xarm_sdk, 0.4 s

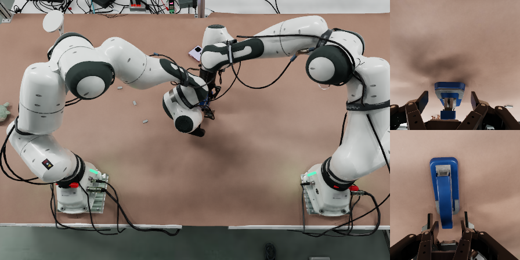R 356 -5 69, -41 11 -91, -30 -95 1, 45. L 348 3 21, 64 -19 -74, 29 96 0, 80. Camera -286 19 1137, 42 1 -91, 1 -100 -1
right.set_servo_cartesian([356.0, -5.4, 68.8, 179.1, 25.0, -17.8])
right.set_gripper_position(427)
left.set_servo_cartesian([348.3, 3.0, 20.6, 179.7, 41.9, 163.1])
left.set_gripper_position(760)

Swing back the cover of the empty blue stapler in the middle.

right.set_servo_cartesian([354.0, -0.2, 53.5, 179.9, 26.0, -16.9])
right.set_gripper_position(432)
left.set_servo_cartesian([350.7, 2.6, 16.6, 180.1, 41.7, 163.4])
left.set_gripper_position(757)
